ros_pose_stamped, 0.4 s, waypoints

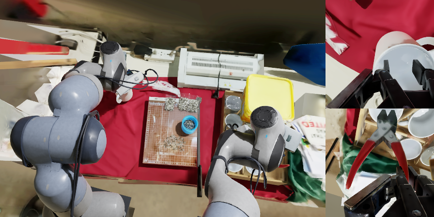R 393 -355 262, 9 -44 -89, 89 44 -12, 13. L 548 334 101, 1 2 -100, -82 57 0, 41. Camera 70 6 1212, 35 9 -93, 25 -97 0
right_pose: {position: {x: 0.3932, y: -0.3547, z: 0.2618}, orientation: {x: 0.502, y: 0.834, z: -0.168, w: 0.158}}
right_gripper: {position: 0.0128}
left_pose: {position: {x: 0.5481, y: 0.3338, z: 0.1012}, orientation: {x: -0.464, y: 0.886, z: 0.006, w: 0.007}}
left_gripper: {position: 0.0413}

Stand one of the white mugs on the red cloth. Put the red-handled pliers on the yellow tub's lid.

right_pose: {position: {x: 0.4251, y: -0.3481, z: 0.2701}, orientation: {x: 0.542, y: 0.840, z: -0.035, w: -0.011}}
right_gripper: {position: 0.0000}
left_pose: {position: {x: 0.5479, y: 0.3310, z: 0.1010}, orientation: {x: -0.464, y: 0.886, z: 0.000, w: -0.001}}
left_gripper: {position: 0.0643}
